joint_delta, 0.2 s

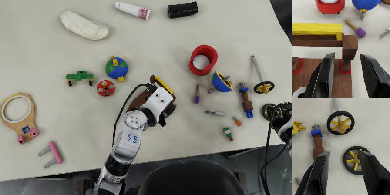R joints 10 -45 -41 -23 64 58 -8, 248 -361 83, 80 -20 -57, -29 -96 -6, 36. L joints -41 7 -18 -18 8 66 -37, 312 -53 79, 49 -72 -49, -82 -57 0, 33. Camera 94 49 686, 37 -5 -93, -13 -99 0

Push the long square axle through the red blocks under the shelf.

R499533596633301249695498 L510534514409496564470505
